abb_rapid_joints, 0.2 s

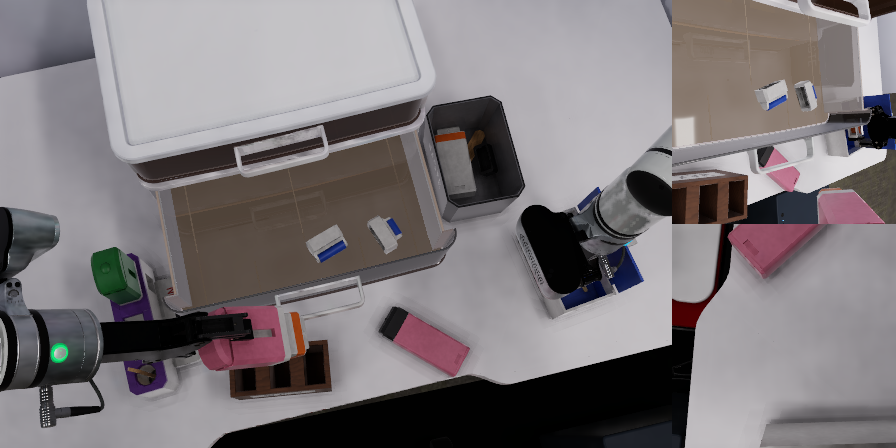R joints 34 82 -135 -71 66 65 -66, 304 -302 71, -1 0 -100, 99 13 -1, 44. L joints -23 -74 98 103 -103 -79 -30, 263 109 311, -1 -71 -71, -1 -71 71, 33. Camera 159 27 978, 27 -6 -96, -21 -98 0
T_ROB_R: MoveAbsJ [33.6,81.9,-135.0,-70.7,66.4,65.4,-65.8], vmax, fine, tool0;
T_ROB_R: g_MoveTo 43.6;
T_ROB_L: MoveAbsJ [-23.4,-73.7,97.8,102.7,-103.1,-79.0,-30.2], vmax, fine, tool0;
T_ROB_L: g_MoveTo 33.0;

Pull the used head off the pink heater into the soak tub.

T_ROB_R: MoveAbsJ [33.4,84.1,-135.7,-66.9,65.9,63.3,-67.5], vmax, fine, tool0;
T_ROB_R: g_MoveTo 0.0;
T_ROB_L: g_MoveTo 0.5;
